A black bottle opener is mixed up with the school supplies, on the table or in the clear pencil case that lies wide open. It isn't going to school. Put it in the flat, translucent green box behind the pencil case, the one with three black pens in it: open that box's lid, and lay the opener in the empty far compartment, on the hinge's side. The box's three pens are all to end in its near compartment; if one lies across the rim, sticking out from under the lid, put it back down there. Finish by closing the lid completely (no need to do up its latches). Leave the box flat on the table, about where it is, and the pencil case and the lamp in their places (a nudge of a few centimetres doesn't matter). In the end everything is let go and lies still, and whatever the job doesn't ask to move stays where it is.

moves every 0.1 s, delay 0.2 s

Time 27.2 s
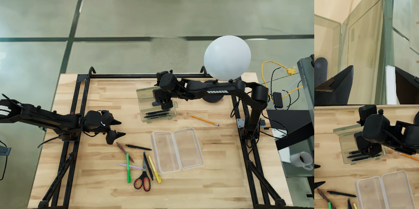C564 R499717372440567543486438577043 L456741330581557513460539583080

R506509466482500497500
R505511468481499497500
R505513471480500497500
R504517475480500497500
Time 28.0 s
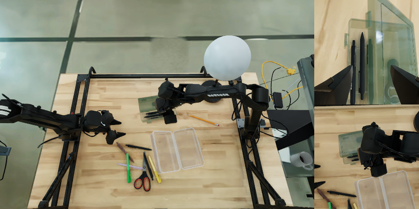C564 R503729349448585500483489598043 L456741330581557513460539583080

R501525491482500496500
R501520495486500498500
R501516497489500499500
R500509498495500499500
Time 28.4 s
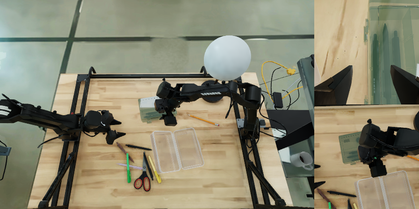C564 R504737346452585481483512598043 L456741330581557513460539583080

R500504499
R505498499500500500500
R509493500
R516481501501500503500
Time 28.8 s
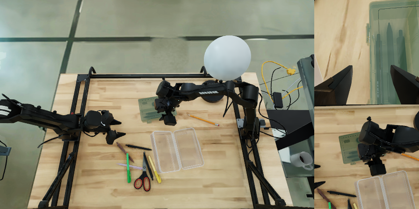C564 R504737346451585479483514597043 L456741330581557513460539583080

R520467504502501507500
R523461505502501508500
R523461504502501508500
R517472503502500506500
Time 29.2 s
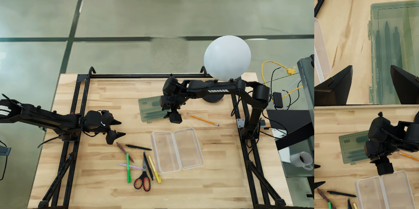C564 R511726348445581481483512598043 L456741330581557513460539583080

R511482501501500504500
R506492500
R502497500
hold
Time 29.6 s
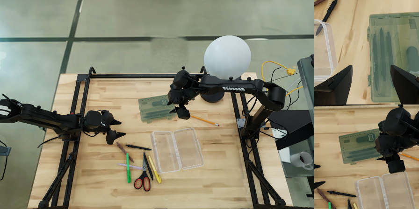C564 R516717349440578482483509598043 L456741330581557513460539583080

hold
hold
hold
hold
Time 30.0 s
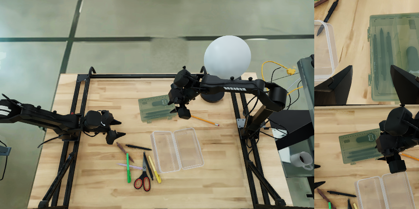C564 R516717349440578482483509598043 L456741330581557513460539583080

hold
hold
hold
hold
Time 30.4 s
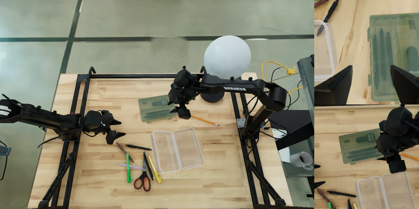C564 R516717349440578482483509598043 L456741330581557513460539583080

hold
hold
hold
hold
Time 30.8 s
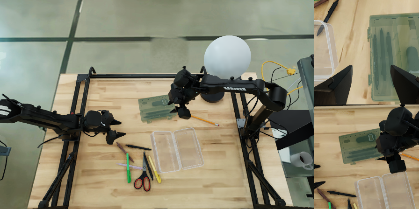C564 R516717349440578482483509598043 L456741330581557513460539583080

done
